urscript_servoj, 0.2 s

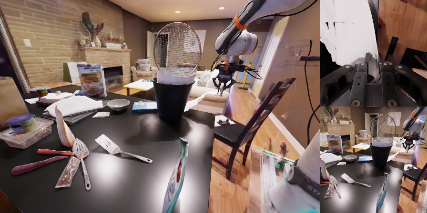R joints -21 6 -29 -125 5 131 23, 357 -418 214, 2 0 -100, -97 -25 -2, 19. Camera 213 420 431, 54 -74 -41, -79 -61 4
servoj([-0.3738, 0.1021, -0.5042, -2.1823, 0.0839, 2.2917, 0.4091])
rq_move(202)

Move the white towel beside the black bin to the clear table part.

servoj([-0.3497, -0.0899, -0.4972, -2.1460, -0.0438, 2.0773, 0.5502])
rq_move(255)
